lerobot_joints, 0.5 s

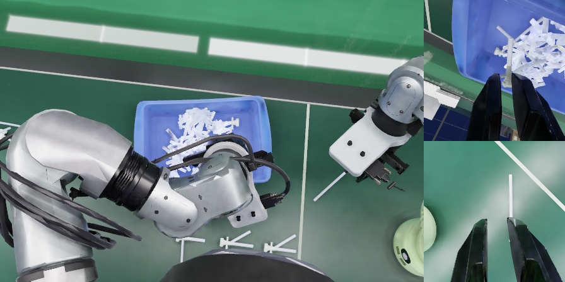R joints -97 -45 112 48 43 -43 92, 257 -155 75, -48 10 -87, 63 73 -26, 16. L joints -98 42 -102 -40 35 56 -74, 264 33 89, 49 -2 -87, -41 87 -26, 10. Camera 115 38 686, 24 4 -97, 16 -99 0
{"right_j1.pos": -97.3, "right_j2.pos": -44.9, "right_j3.pos": 111.6, "right_j4.pos": 48.3, "right_j5.pos": 42.8, "right_j6.pos": -43.2, "right_j7.pos": 91.8, "right_grip.pos": 19, "left_j1.pos": -97.6, "left_j2.pos": 42.5, "left_j3.pos": -102.1, "left_j4.pos": -39.9, "left_j5.pos": 34.6, "left_j6.pos": 56.3, "left_j7.pos": -73.8, "left_grip.pos": 13}

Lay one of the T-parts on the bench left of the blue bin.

{"right_j1.pos": -109.5, "right_j2.pos": -50.0, "right_j3.pos": 115.6, "right_j4.pos": 24.3, "right_j5.pos": 45.8, "right_j6.pos": -15.6, "right_j7.pos": 76.8, "right_grip.pos": 20, "left_j1.pos": -98.2, "left_j2.pos": 61.4, "left_j3.pos": -86.9, "left_j4.pos": -33.2, "left_j5.pos": 10.8, "left_j6.pos": 24.4, "left_j7.pos": -72.5, "left_grip.pos": 0}
